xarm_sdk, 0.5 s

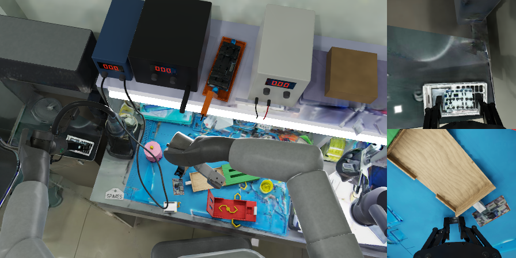R 414 48 64, 1 3 -100, -82 58 1, 15. L 550 428 21, 31 -12 -94, -33 -94 1, 54. Camera 127 42 1163, 37 -3 -93, -8 -100 0
right.set_servo_cartesian([414.3, 48.0, 64.4, 179.6, 2.0, -125.4])
right.set_gripper_position(174)
left.set_servo_cartesian([550.2, 428.2, 21.4, 179.5, -19.6, -19.2])
left.set_gripper_position(637)

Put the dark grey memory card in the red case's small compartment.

right.set_servo_cartesian([408.8, 17.6, 117.1, 181.4, 4.6, -122.9])
right.set_gripper_position(0)
left.set_servo_cartesian([540.6, 430.1, 52.4, 178.9, -33.4, -8.2])
left.set_gripper_position(796)
